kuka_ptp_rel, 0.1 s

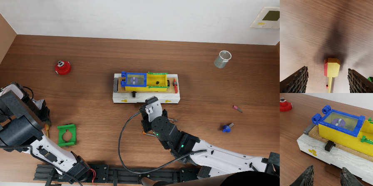R joints 59 68 24 19 27 12, 243 6 165, 81 46 -37, 49 -87 0, 29. L joints 44 111 69 -60 -6 23, 194 461 23, -22 -8 -97, 35 -94 -1, 45. Camera -32 33 836, 45 0 -89, 3 -100 2

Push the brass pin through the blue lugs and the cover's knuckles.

R: GRIP(30.0)
L: PTP_REL {A1 0.06, A2 -0.11, A3 -0.05, A4 0.12, A5 0.06, A6 0.09}
L: GRIP(45.8)
